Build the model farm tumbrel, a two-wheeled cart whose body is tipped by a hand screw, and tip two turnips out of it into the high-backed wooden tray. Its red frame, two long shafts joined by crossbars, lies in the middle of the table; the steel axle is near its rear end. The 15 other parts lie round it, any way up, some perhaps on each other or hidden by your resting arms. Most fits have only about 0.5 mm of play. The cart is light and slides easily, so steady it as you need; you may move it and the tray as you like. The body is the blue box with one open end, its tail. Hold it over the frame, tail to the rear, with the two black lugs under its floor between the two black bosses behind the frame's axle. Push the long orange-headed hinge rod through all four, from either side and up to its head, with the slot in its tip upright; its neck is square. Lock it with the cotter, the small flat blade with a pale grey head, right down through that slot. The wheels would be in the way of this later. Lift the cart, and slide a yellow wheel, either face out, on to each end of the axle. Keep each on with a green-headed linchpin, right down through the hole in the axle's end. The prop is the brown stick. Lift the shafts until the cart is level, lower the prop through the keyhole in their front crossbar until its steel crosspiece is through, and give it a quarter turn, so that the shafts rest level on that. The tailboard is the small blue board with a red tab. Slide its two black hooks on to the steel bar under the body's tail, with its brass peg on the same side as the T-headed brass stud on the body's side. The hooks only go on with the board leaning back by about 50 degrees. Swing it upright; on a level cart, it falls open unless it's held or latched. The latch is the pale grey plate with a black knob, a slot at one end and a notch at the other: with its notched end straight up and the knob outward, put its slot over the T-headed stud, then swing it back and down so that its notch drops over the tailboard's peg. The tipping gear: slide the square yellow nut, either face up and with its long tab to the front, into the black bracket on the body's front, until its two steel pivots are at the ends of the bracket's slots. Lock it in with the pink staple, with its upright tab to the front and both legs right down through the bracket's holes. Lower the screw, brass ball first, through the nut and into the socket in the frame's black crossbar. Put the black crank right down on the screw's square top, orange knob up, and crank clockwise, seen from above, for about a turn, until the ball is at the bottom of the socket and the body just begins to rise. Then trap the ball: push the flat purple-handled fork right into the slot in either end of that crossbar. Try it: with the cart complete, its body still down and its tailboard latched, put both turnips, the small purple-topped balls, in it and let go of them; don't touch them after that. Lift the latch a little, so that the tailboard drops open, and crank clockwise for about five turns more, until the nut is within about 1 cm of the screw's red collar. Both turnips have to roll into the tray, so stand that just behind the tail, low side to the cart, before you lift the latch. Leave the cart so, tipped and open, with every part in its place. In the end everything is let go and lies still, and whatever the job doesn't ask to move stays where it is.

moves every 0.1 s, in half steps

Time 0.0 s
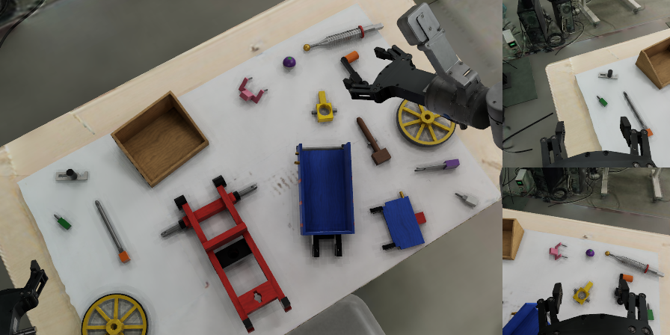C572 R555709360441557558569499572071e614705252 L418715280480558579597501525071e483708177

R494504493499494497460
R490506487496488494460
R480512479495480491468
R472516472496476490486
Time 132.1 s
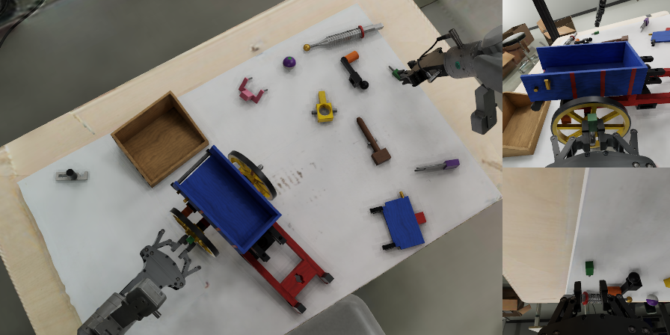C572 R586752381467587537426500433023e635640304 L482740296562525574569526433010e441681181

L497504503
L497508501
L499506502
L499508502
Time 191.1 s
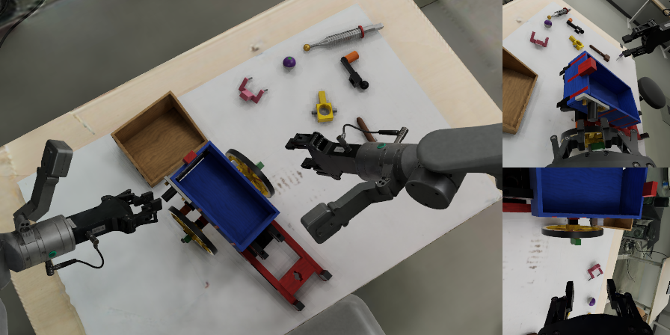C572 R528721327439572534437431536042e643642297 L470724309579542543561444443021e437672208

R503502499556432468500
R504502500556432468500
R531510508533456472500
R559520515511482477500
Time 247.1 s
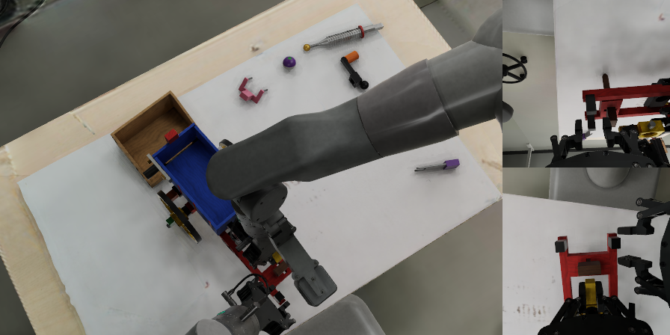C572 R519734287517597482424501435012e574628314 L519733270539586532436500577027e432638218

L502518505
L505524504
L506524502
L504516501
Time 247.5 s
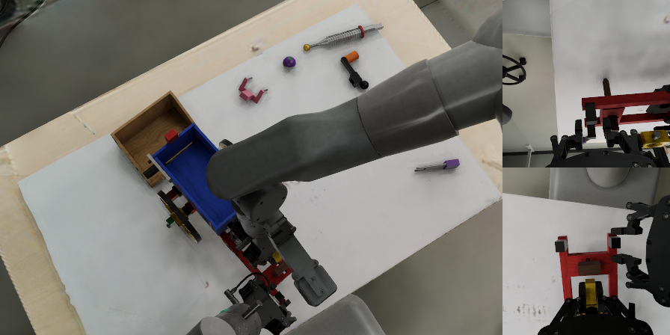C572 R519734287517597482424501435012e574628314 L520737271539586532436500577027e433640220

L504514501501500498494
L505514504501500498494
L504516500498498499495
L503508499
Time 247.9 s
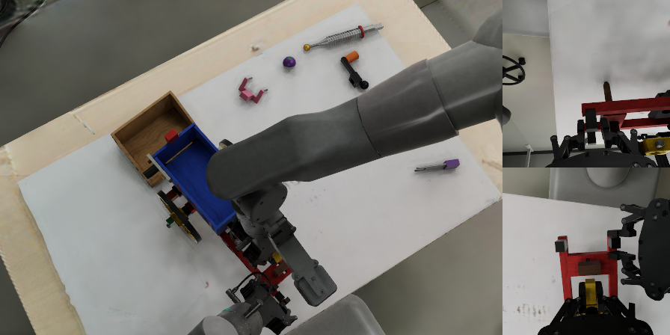C572 R519734287517597482424501435012e574628314 L520739272539586533435500576021e434642221

L502508501
L503510503
L504508501
L503506499
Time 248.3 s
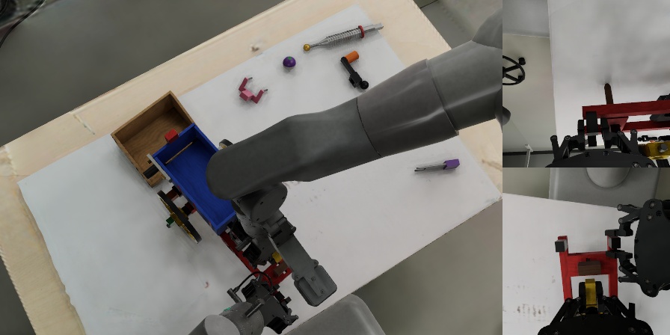C572 R519734287517597482424501435012e574628314 L521741272539586533435501576021e434643222

L500504500500500500485
L500502500500500500485
L500502500500500500492
L500502500500500500492
L500502500500500500492
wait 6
R497502503
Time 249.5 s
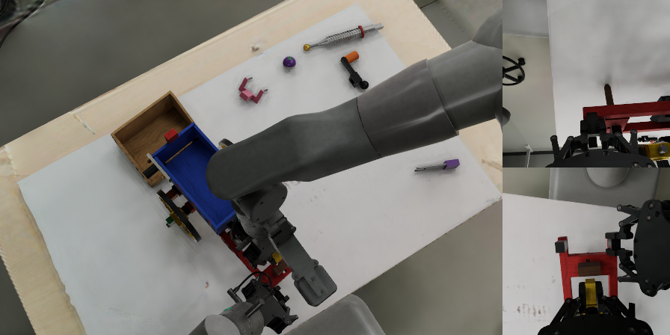C572 R518734287517597482424501435012e574628314 L520741272539586533435500576014e434643222

R496506505
R496510505
R499510504e485488494
R496508505e483484493
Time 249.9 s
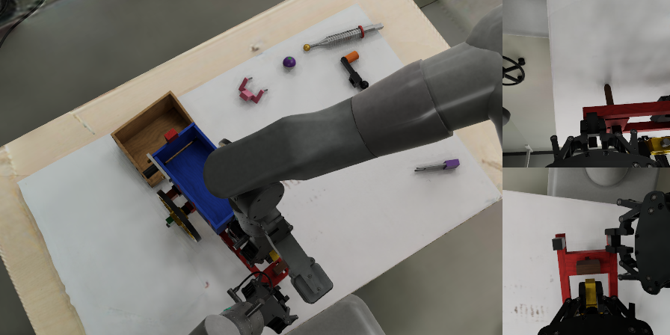C572 R517735288516597482424501435012e572628314 L520741272539586533435500576014e434643222

R496504511
R498504506
R499502502
R497502501
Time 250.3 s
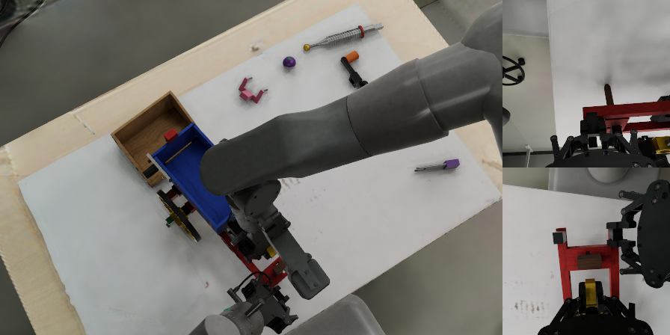C572 R516736290516597482424501435012e571627313 L520741272539586533435500576014e434643222

R497502503
R497502503e491492496
R497500503e491492496
R497498507
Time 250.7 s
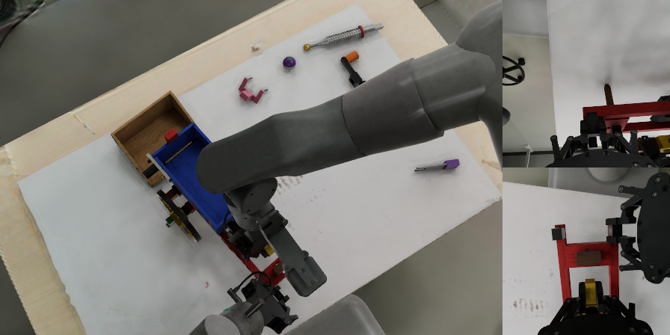C572 R516736291516597482424501435012e569626313 L520741272539586533435500576014e434643222

R495500507
R496502505
R496502505
R495502507
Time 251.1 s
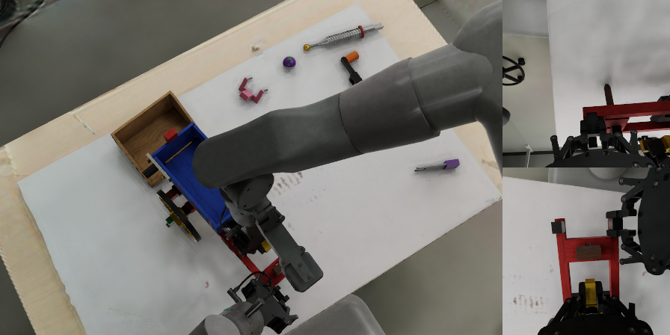C572 R514736292516597482424501435012e569626312 L520741272539586533435500576014e434643222

R495500507
R493500506
R493502506
R493502506
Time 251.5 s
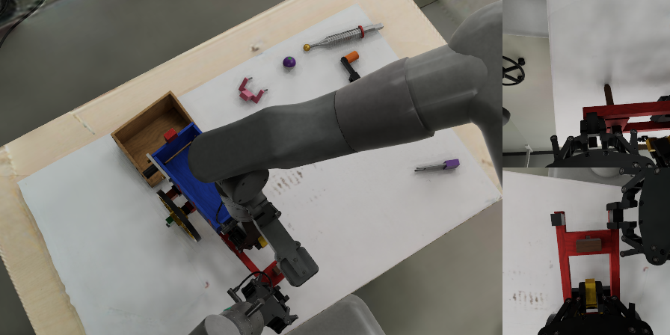C572 R513736294516597482424501435012e568627312 L520741272539586533435500576014e434643222

R494500504
R494500504
R497500503
R499500504
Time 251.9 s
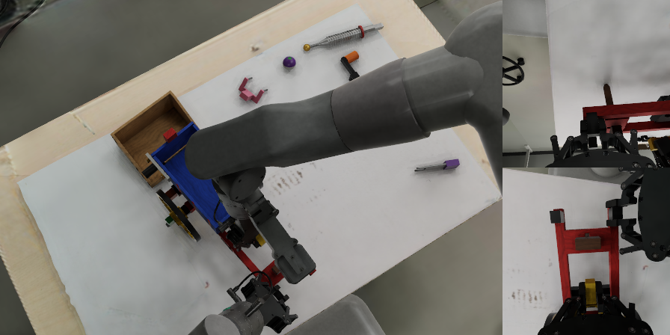C572 R512736295517597482424501435012e567627312 L520741273539586533435500576014e434643222

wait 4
L503500497
L503500497
L503500497
L503500497
R500500500502498501514 L503500497500502500514
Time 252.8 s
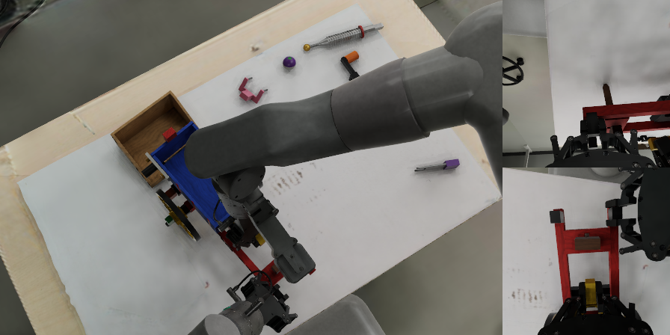C572 R512736295517597482424501435012e567627312 L520741273539586533435500576015e434643222

R500500500502498501507 L503500497500502500507
L502502494
R500500496
R500500496
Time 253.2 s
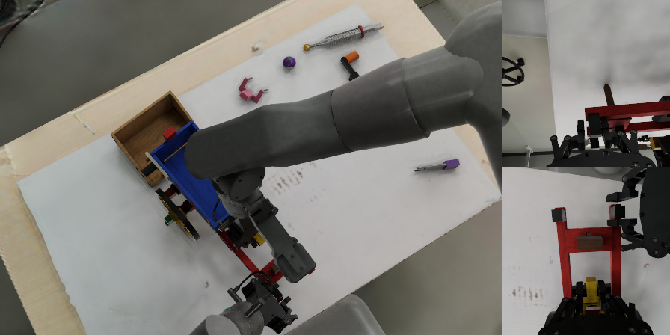C572 R512736295517597483424501435019e567627312 L520741273539586533435500576021e434643222

hold
R499494497 L501494498
R499490497 L500490496
R498480499 L495480496
R499474502 L493472497
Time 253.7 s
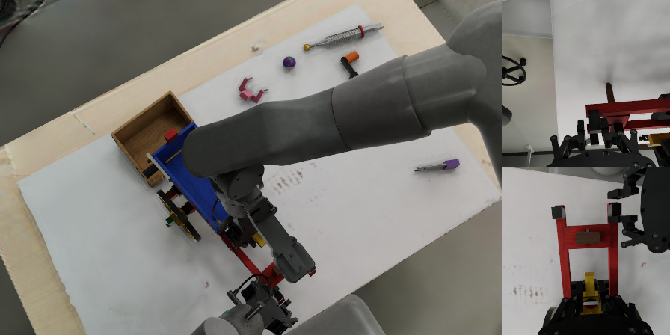C572 R511733295517597483424501434019e567625312 L520739271539586532436500577021e433642221

R498464506 L490462498
R496458505 L489456496
R496456511502500501506 L472464500
R499456519502500501506e502458490 L456476502
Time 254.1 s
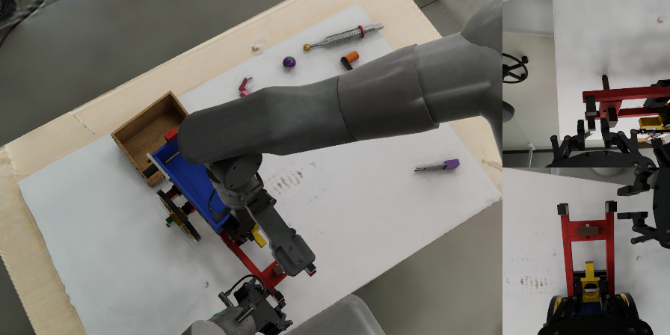C572 R511725297516597483424501435022e568620311 L516732270539586532436501577021e431637215

R499452530506498500500e501452487 L438480503
R498448542511496500500 L430478502
R497458535509496499500 L438480505
R496468543513496501500 L438480505
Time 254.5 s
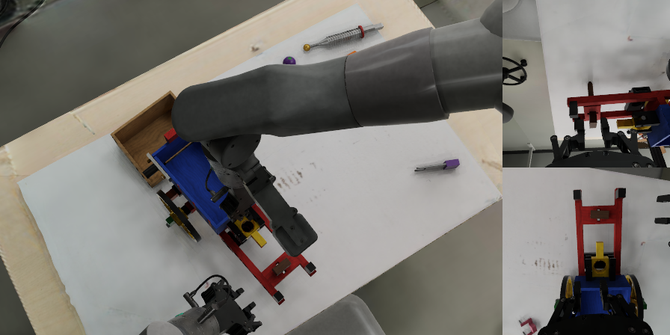C572 R510716304517598490426505433024e569613309 L504729269540586532436501577021e428631204

R494470553517494500500 L431478505e491494432
R494470558520492499500e491470484 L424476506e492498428
R496480537513494501500e491474486 L450484508
R497490540513494499500 L448484507
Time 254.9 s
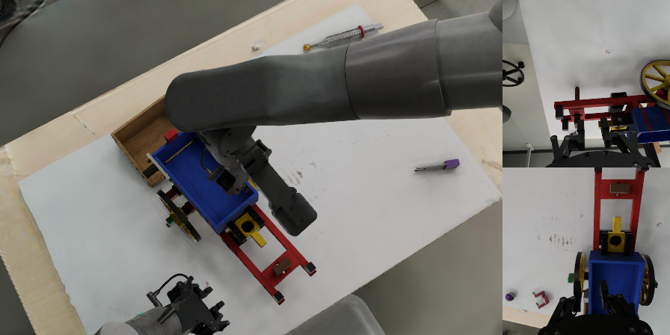C572 R509711314516599502429513431024e568609307 L493725269539586532436501577021e427630192

R498498555518494498500 L436480503
R494500558522492500500 L424476508
R497502535513496499500 L448482507e500508461
R497510533512496498500 L448482507e502512462
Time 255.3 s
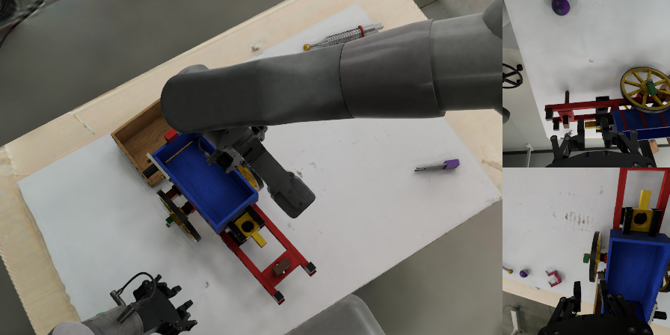C572 R508711325516597515432522430024e566609306 L481722269539586532436500577021e427629184

R497516551518492498500 L439480502
R498520555520492499500 L425478505
R500516532512496498500 L448482505
R499524534512496498500e496530509 L457484505
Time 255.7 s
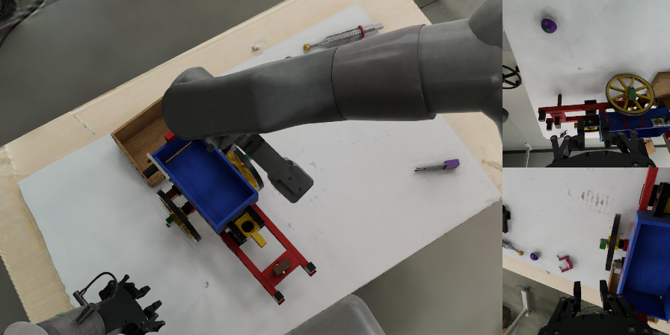C572 R507714335516595528436532430024e565612307 L470718269539586532436501577021e428630178

R496534552518492498500e495542513 L454484503
R498542553518494498500 L447484505
R499546551516496498500 L468488505
R498550549516494498500 L488494504
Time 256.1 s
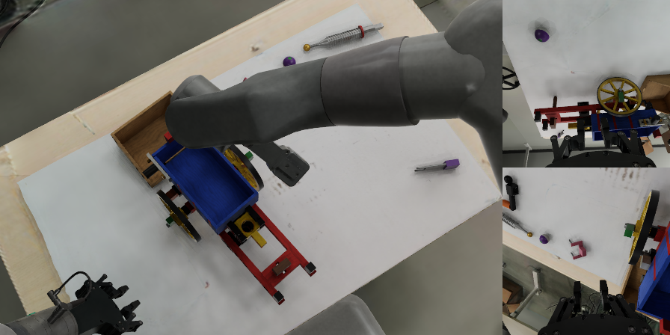C572 R506721347515590542439542432024e563620309 L463716269539586532436500577021e428629176

R499552545514494497500e494560510 L497496503
R501556541512496496500e497570512 L497498503
R503564536508498497500 L497498503
R503562536508496497500 L497498503
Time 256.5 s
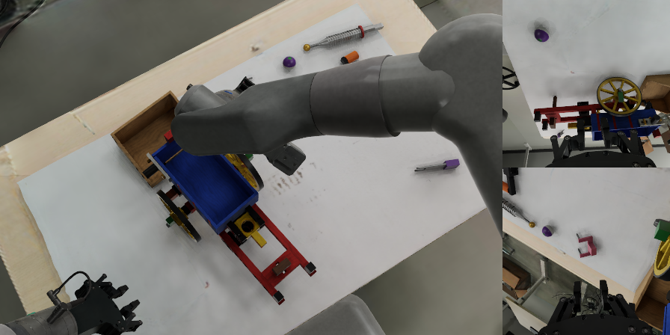C572 R505731357514585551443549435024e561632310 L463716269539586532436500577021e428629176

R502562533507496498500 L497498501
R504560527507498498500e499568497 L497498501
R505554521e501566498
R504550510500502500500
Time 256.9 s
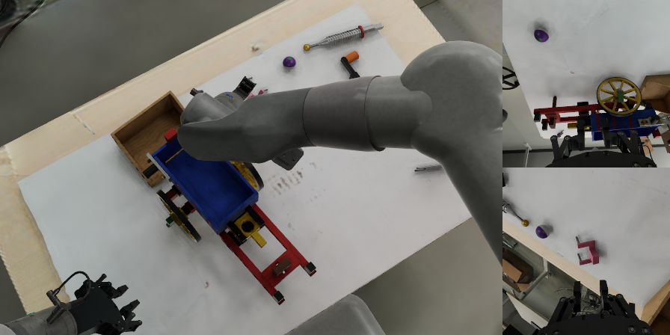C572 R505742364514582556444553436024e559643309 L463716269539586532436500577021e428629176

R502528507
R499522502
R502522507
R502524505e501528496
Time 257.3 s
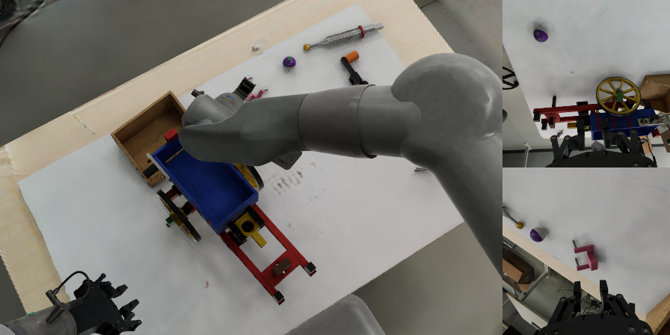C572 R505746366514581556444554437024e558647307 L463716270539586533436500577021e428629176

R503520503e503528497
R503520499
R505516504
R501514503
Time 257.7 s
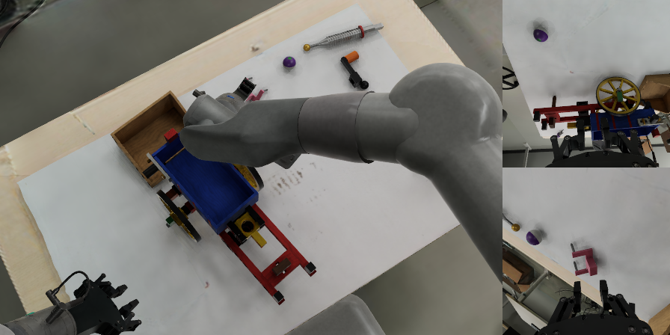C572 R505749367514582556444553437024e558650307 L463716270539586533436500577021e428629176

R502514501
R502512501501498498500
R501508498
R500506496
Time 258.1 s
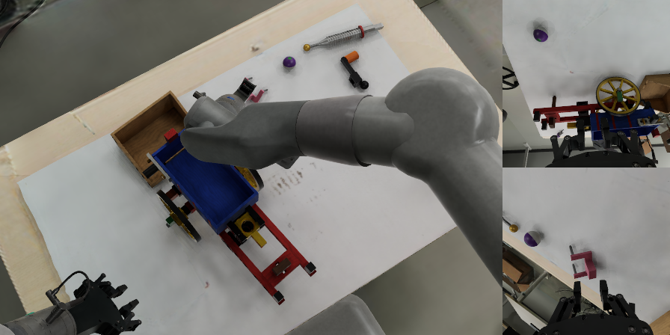C572 R505750367514581557444554437024e557652306 L463716270539586533436500577021e428629176

R501504498e506508500
hold
R503504497
R503502499
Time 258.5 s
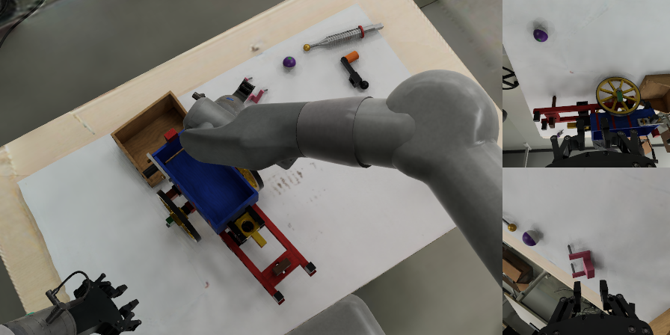C572 R505751367514581557445554436024e558653306 L463716270539586533436500577021e428629176

R503502499
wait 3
R505510504
R507518509
R506522511
R503522510
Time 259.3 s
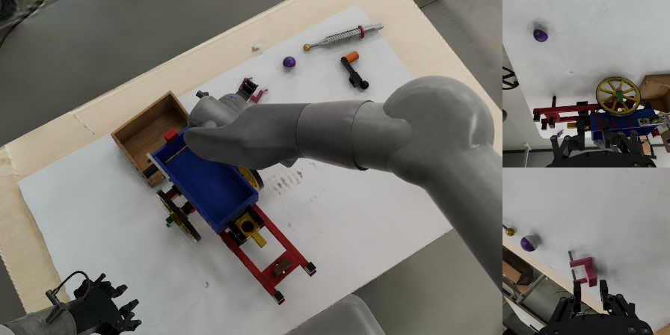C572 R507754369514581556444554437024e557655305 L463716270539586533436500577021e428629176

R503520510500500500496
R503518510
R502514507
R500512504
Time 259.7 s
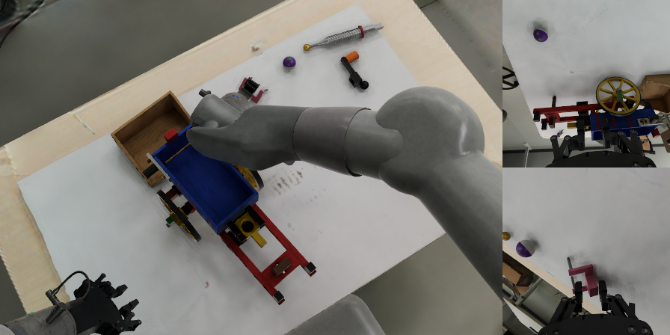C572 R507757371514581556444554437021e556658303 L463716270539586533436500577021e428629176

R499508504
R497504501e503514497
R498502499500500500479e505512498
R500506496497502501479
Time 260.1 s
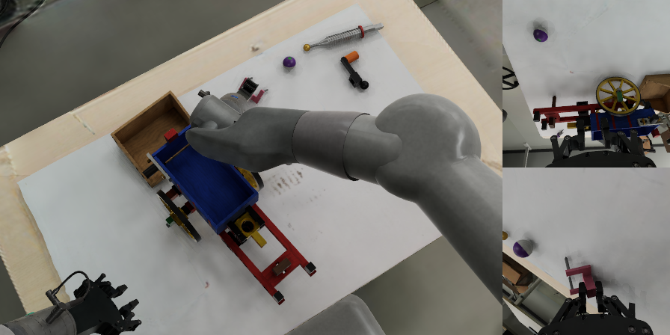C572 R507758372514581556444554437012e556660302 L463716270539586533436500577021e428629176

R502500501500500500489
R498500499500500500489
R498500499500500500489
R496494499
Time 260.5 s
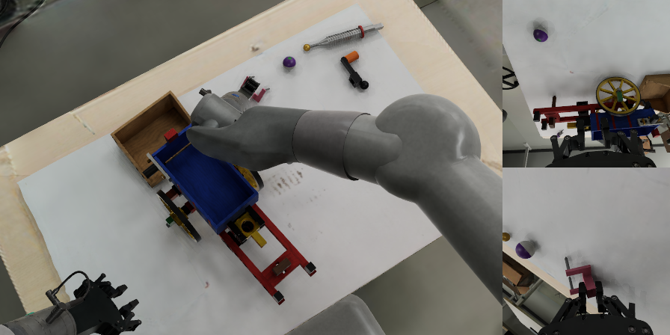C572 R507758372515581556444554437012e556660302 L463716270539586533436500577021e428629176

R497490497
R498478499
R499470502
R497462503
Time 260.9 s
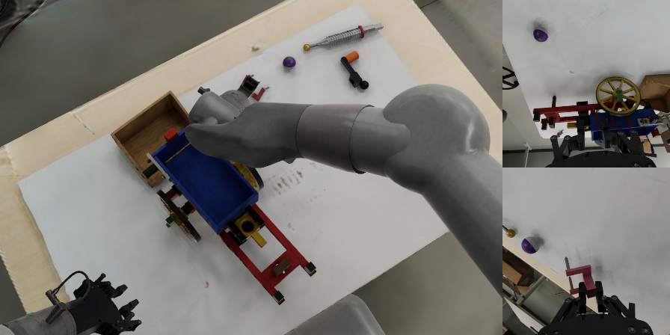C572 R507754371515581556444554437012e558657304 L463716270539586533436500577021e428629176

R499458504
R499472504
R497490503
hold
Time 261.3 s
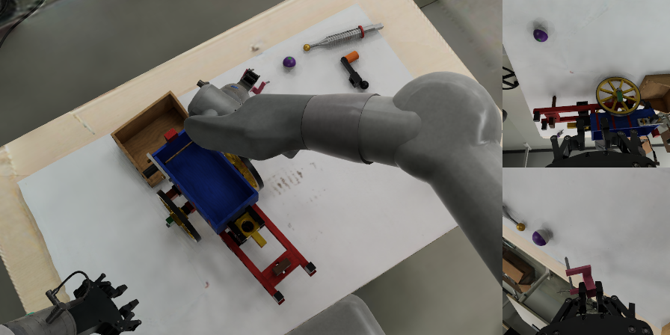C572 R507749372515581556444554437012e559654306 L463716270539586533436500577021e428629176

Re507504503
Re507504503
hold
hold
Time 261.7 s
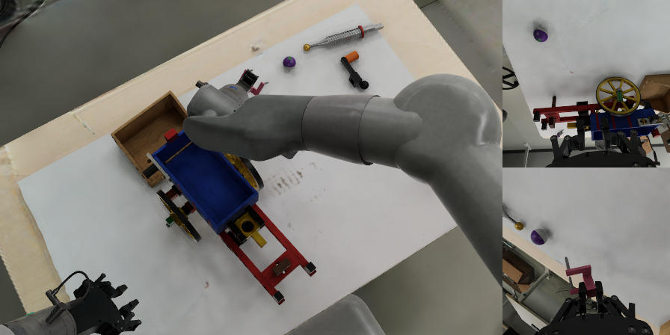C572 R507749371514581556444554437012e560654307 L463716270539586533436500577021e428629176

hold
R503480493497498501490
R506462485495494502490
R507438477494490504490
R510426465493486506490
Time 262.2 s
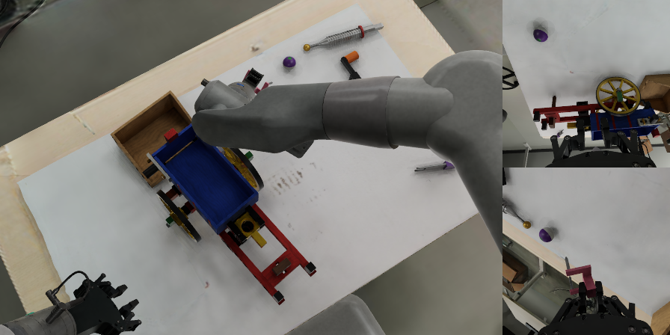C572 R509741367511584554447550432012e569648312 L463716270539586533436500577021e428629176

R513418451490480509490
R517414440486476509490
R520418435486472509490
R518422432486470509490
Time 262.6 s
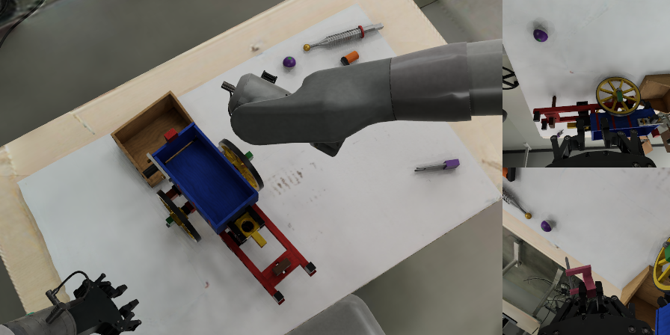C572 R513726354496589545458540418012e587635317 L463716270539586533436500577021e428629176

R518434432486468509490
R515440435486466507490
R515450435485466505490e559456491
R512454438488468504490e548454489
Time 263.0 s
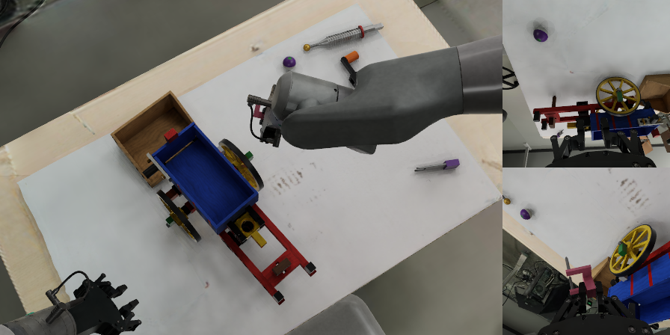C572 R516715340482593532479528407012e601627316 L463716270539586533436500577021e428629176

R511460444488468502490
R508468443488466502490
R505474444489468500490e522460487
R503478443487468499490e510448487
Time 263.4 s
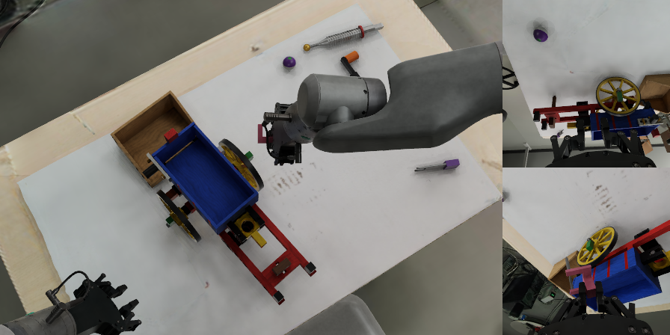C572 R517709327476595518502519402012e608621314 L463716270539586533436500577021e428629176

R501480449488466497490
R499486448487466495490
R497492449487468495490
R494496450487468495490e473458492
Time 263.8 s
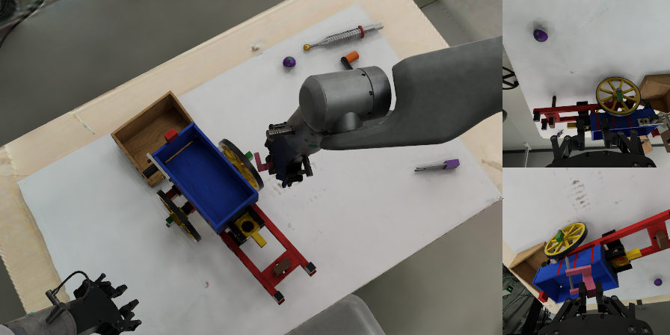C572 R517707316476597502527508404012e606614312 L463716270539586533436500577021e428629176

R491504451485468494490e464462492
R492508456486470492490
R490516455484470491490
R485520455481470493490
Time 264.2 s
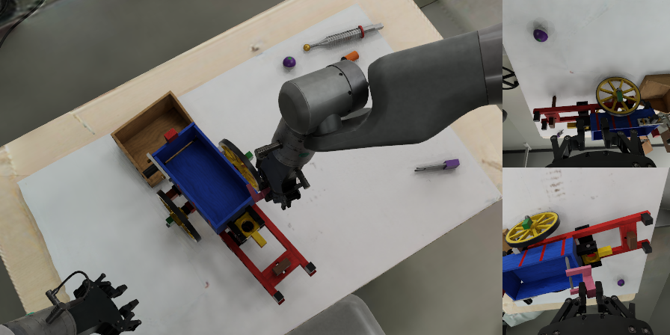C572 R515709306482597485548495413012e598610312 L463716270539586533436500577021e428629176

R487530458481474493490
R488534465486480492490
R490532470488484493490
R494520483493490495490
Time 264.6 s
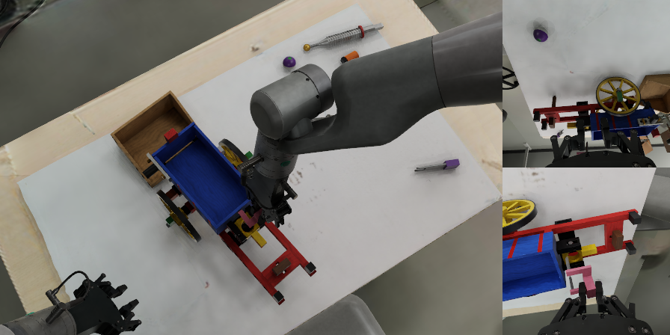C572 R512714299489596473559485421012e589612313 L463716270539586533436500577021e428629176

R498518488494494498490
R496518488494494498490e491522507
R498520488496494499490e491524507
R497516486496496500490
